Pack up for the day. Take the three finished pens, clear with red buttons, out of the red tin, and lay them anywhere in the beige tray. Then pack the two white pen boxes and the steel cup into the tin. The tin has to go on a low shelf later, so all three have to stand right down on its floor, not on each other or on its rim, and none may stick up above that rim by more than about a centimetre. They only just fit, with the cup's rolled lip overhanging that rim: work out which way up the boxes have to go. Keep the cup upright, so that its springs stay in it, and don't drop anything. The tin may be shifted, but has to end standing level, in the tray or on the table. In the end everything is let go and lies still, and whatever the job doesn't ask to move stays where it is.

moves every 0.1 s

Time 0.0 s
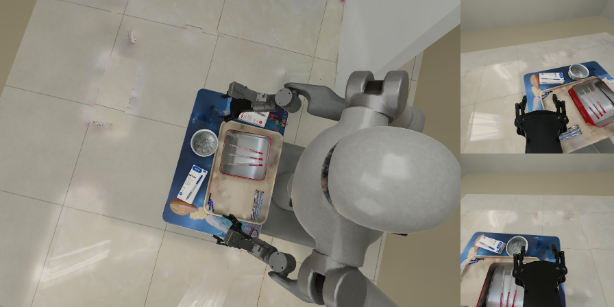C583 R497782331418557509513502599071e628734307 L495784223426557535543499590071e608713166

R501480499500499494460
R501459498499499488460
R499454495500499488460
R500466492500499488479
R504487484500498488491e479510519
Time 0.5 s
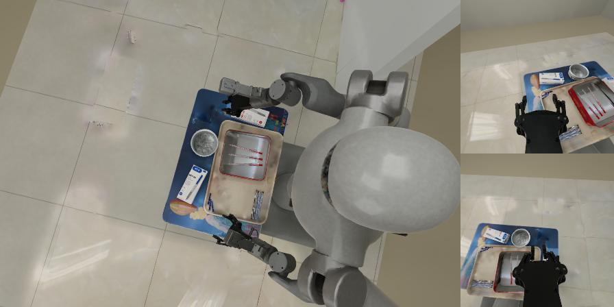C583 R499770327433574507512501599021e621738312 L495784223426557535543499590071e608713166

R508500481500498487500e482495574
R506505487501498491500
R510515486501498489500e488493549
R514525481501498488500e487497530
R512526480501498490500
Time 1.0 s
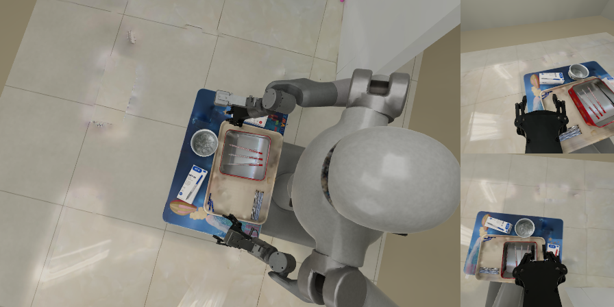C583 R504776319447584505510500599020e615738330 L495784223426557535543499590071e608713166

R511526478500498491500
R511527477499499490500e488505499
R511528477499499490500e487505499
R505516486500499495500
R506517485500499494500
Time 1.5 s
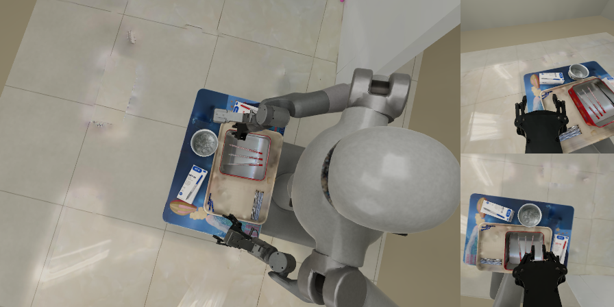C583 R509788309460591504508499600020e611740329 L495784223426557535543499590071e608713166

R509523482500500492500
R511527476498499491500e487506495
R507517484499499494500e489501508
R506517488501499494500
R508523483500499492500
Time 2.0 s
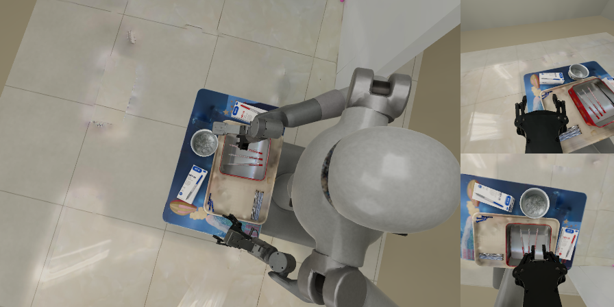C583 R513799301472596503508499600020e606742327 L495784223426557535543499590071e608713166

R511527476499499490500e485505494
R506517485499499494500e486501507
R505517487500499495500
R509523483500499492500
R511525477499499491500e485504494
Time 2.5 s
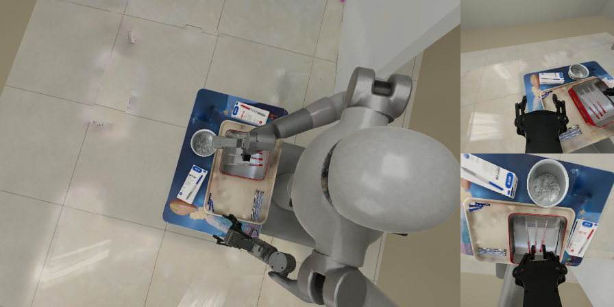C583 R518810291486599501506500600020e601744323 L495784223426557535543499590071e608713166

R506517485500499494500e489502497
R504514491501499495500
R506514488499500495500e499504478
R509514486498501495500e497502488
R505511492500500496500
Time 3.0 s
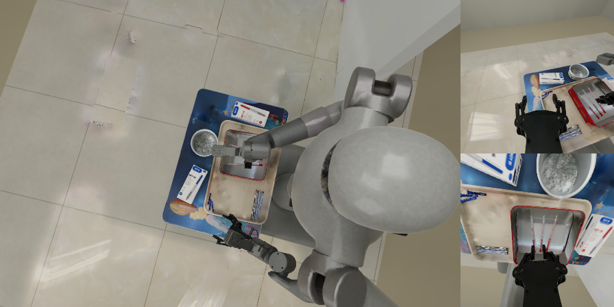C583 R521817286494600500505500600020e598746316 L495784223426557535543499590071e608713166

R503508493500500497500
R503506494
R503506495500500498500
R503506494499499497500
R502505495
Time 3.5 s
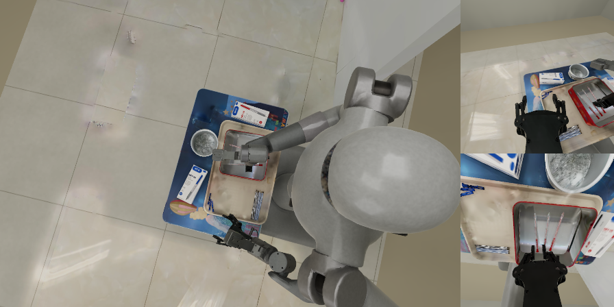C583 R523821283499600500505500600020e597746312 L495784223426557535543499590071e608713166

R501505496500500498500
R500503497
R499501498
Re499500504
Re499500505
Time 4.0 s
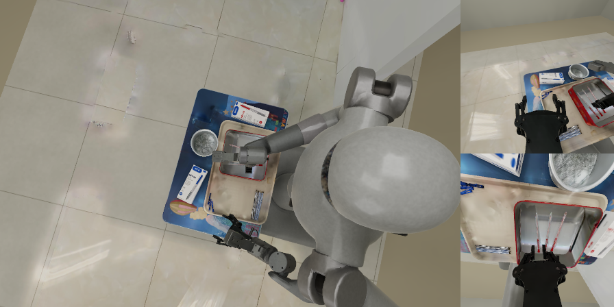C583 R523822282500600500505500600020e596746311 L495784223426557535543499590071e608713166

hold
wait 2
R499510501
R499521501
R499526503e484499524
R498526502e482499524
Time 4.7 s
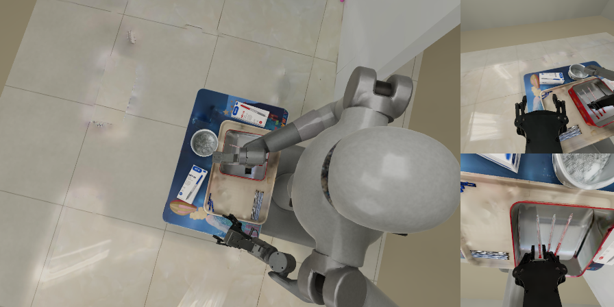C583 R523830282500600499506501600020e593746316 L495784223426557535543499590071e608713166

R497518504
R499510502
R500507500
R500508501e492498510
R500506501e491498512
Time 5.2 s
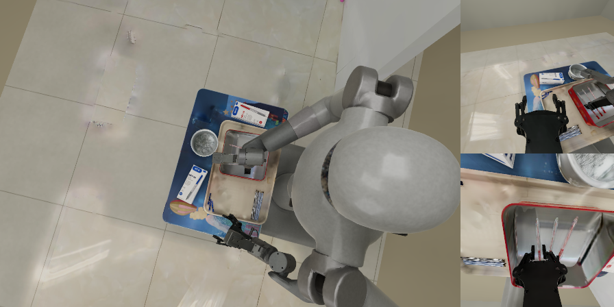C583 R523835282500600500505500600020e588746321 L495784223426557535543499590071e608713166

R499504502
R499503500501499501480
R499503500500500501479
R500502500500500500488
R501501500500500500493e496499504
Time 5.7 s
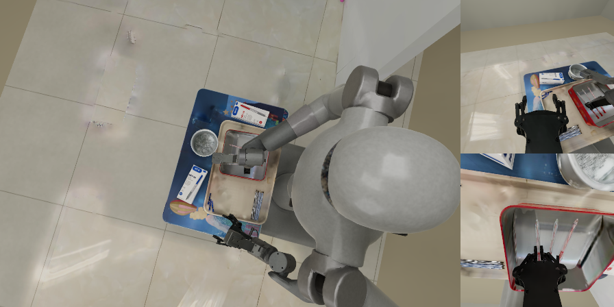C583 R522836282499600500505500600007e587745323 L495784223426557535543499590071e608713166

R501484500500500500493e502499504
R501467501500500500493
R499476499
R500493499
hold
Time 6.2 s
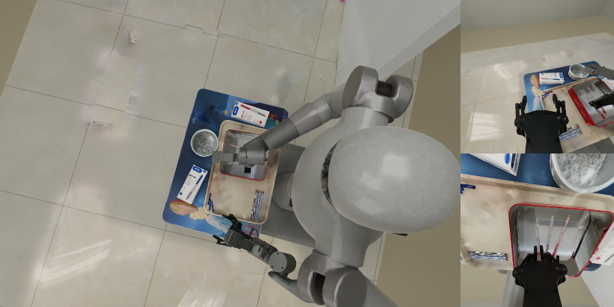C583 R522828282499600500505500600007e588745325 L495784223426557535543499590071e608713166

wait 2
R499481496
R498462494499502500493
R490470478494507502493
R484487477496509501493e442481540
R480494483498506503493e462489514
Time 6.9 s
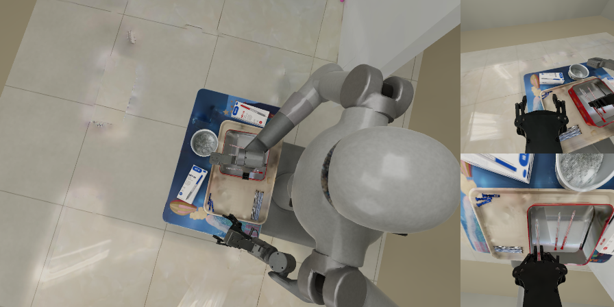C583 R519818274498600493515508599007e576741335 L495784223426557535543499590071e608713166

R484498478495507503493
R486500470493510502493
R487500470493510502493
R488501470493510502493
R487501468492511502493e494504485
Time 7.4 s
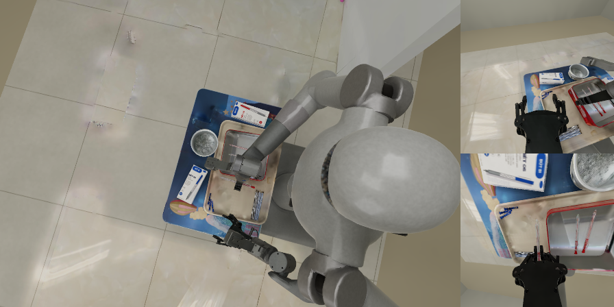C583 R512818260492598482531520593007e573742329 L495784223426557535543499590071e608713166

R488500470492509501493e494502487
R488506472493509501493
R486512470493510502493
R493510479496506501493
R498518491498503500493
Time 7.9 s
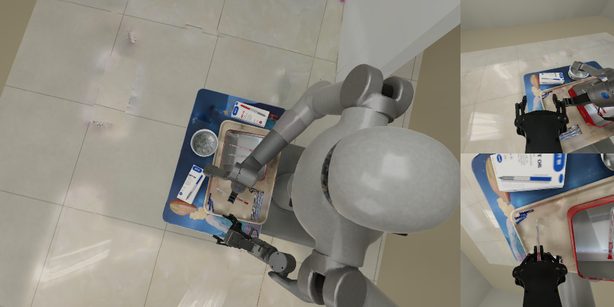C583 R506822248486595473543530585007e571744322 L495784223426557535543499590071e608713166

R499530496
R502535498
R501520498
R500513499
R498514499
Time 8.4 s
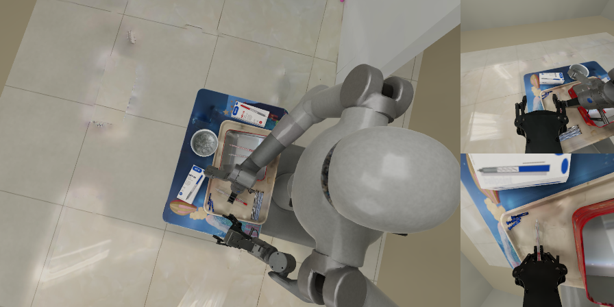C583 R506834248486595473544531584007e570744319 L495784223426557535543499590071e608713166

R500511500500500500514
R499503499500500500513
R498499498500500500511
R498499499
hold
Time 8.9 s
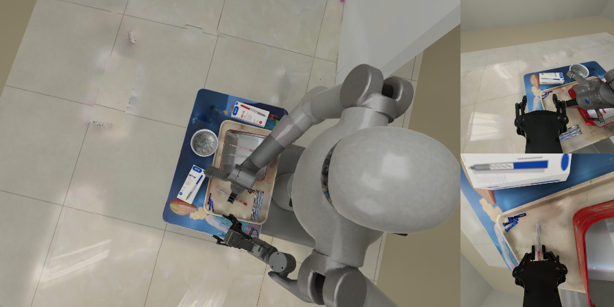C583 R506836248486595473544530584019e570744318 L495784223426557535543499590071e608713166

hold
hold
R500483499
R500467499
R499476498
R500493499
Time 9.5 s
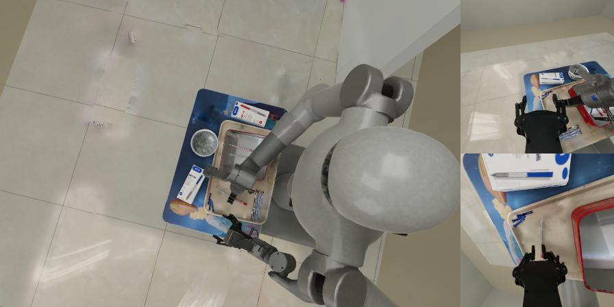C583 R506827247486595473544530585019e571744320 L495784223426557535543499590071e608713166

hold
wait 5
R500485501502498500500 L491501493497502495500
R500470502504496499500 L483503485495504491500
R498464501504495499500 L475498482494504492500
R499467507504494500500 L473500480493505490500
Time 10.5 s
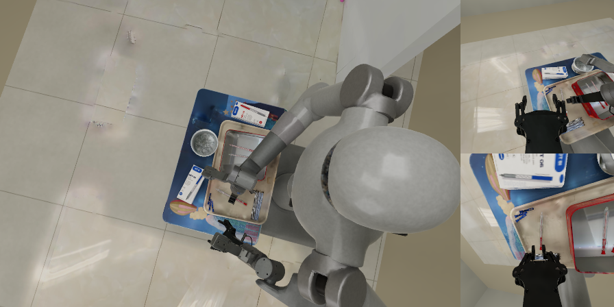C583 R508817249490597478540524588019e569743322 L490786217437570534547499588071e601717162

R502471513505494499500 L469499478493506488500
R501481512504496499500e488493514 L474497482494504493500
R503489518504495500500e488491521 L485496492497501499500
R508495531506493500500 L498500500
R506498523505495499500
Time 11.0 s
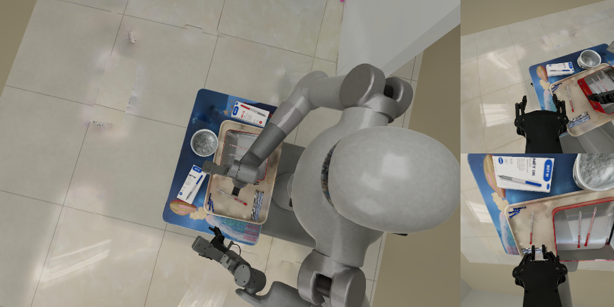C583 R511810258494599485532516593019e567740330 L483786212445577532551500586071e590723158

R506504522504497499500e493490521
R508508528504496500500
R510511536505495499500
R507506520503496499500
R506507520503497499500e494489518
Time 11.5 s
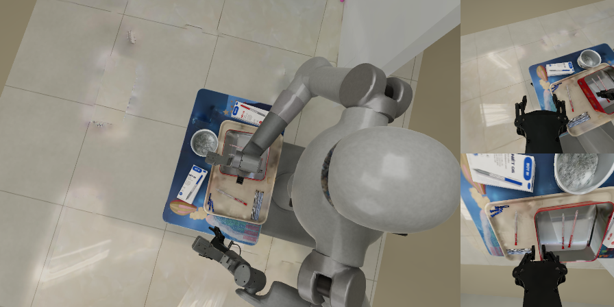C583 R516814270497599490527510596019e567737339 L483786212445577532551500586071e590723158

R509510526504496499500e495486523
R508512535505496500500
R507507523503496500500
R506506519503497499500
R506506516502497499500e495490512
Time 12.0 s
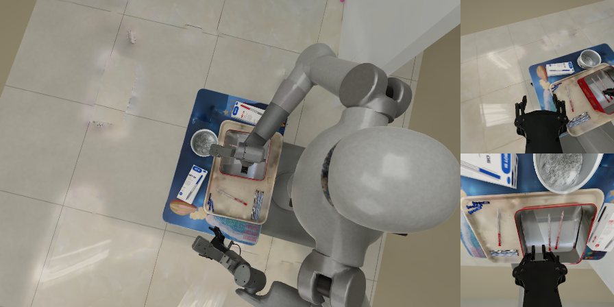C583 R520819281499600496521504598019e567732347 L483786212445577532551500586071e590723158

R505506517502498500500e493488513
R502505516503498500500
R502503511
R502503508501498500500
R502503508
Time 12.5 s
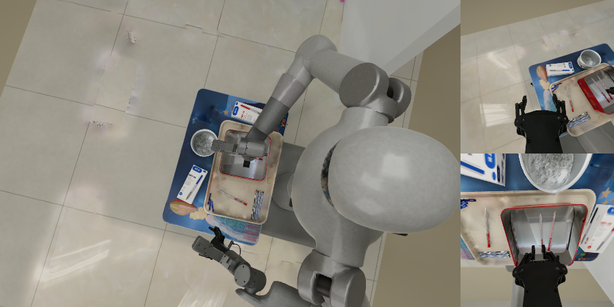C583 R522821288499600499518502598019e566729351 L483786212445577532551500586071e590723158

R502502506e491491506
R502502506501499499500e489490506
R499501508
R499501507502499500500
R500501504
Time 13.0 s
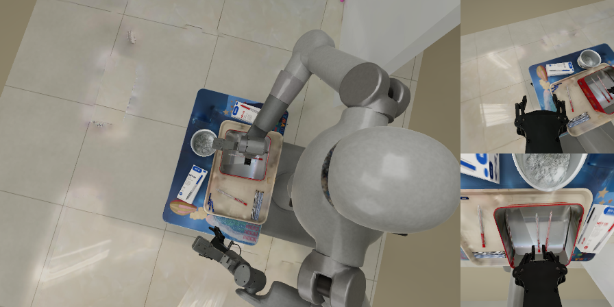C583 R523822290500600500517500598019e564726353 L483786212445577532551500586071e590723158

hold
hold
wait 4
R500511500
R500521500
R502527500
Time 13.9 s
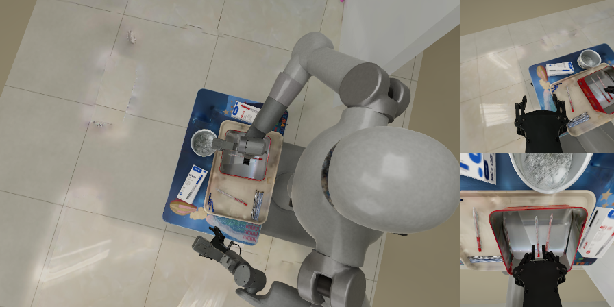C583 R522827291500600501517500599019e563727351 L483786212445577532551500586071e590723158

R503527500499499500500
R503519501
R503512501
R501509499
R502509499
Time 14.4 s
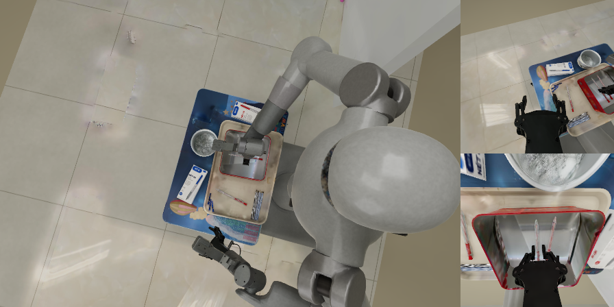C583 R522835291499600500516500599019e563729349 L483786212445577532551500586071e590723158

R503507499
R502505499
R502504499500500499481
R502503499500500499481
R502502499500500500489
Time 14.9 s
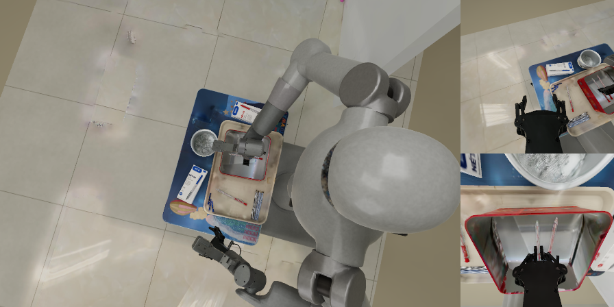C583 R522836291500600500516500599007e563730348 L483786212445577532551500586071e590723158

R502502499500500500493
R502485499500500500493
R502468499500501500493
R498475500
R497491500e497494505
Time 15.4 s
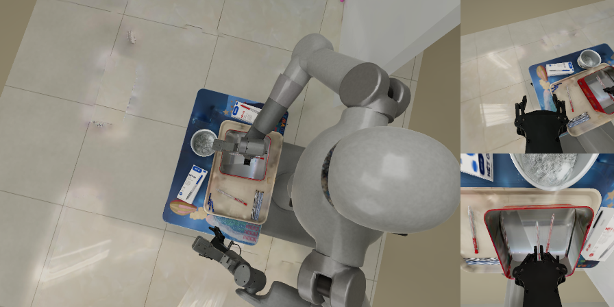C583 R523829290500600500516500599007e563728351 L483786212445577532551500586071e590723158

hold
hold
hold
hold
R499481498
R498463495
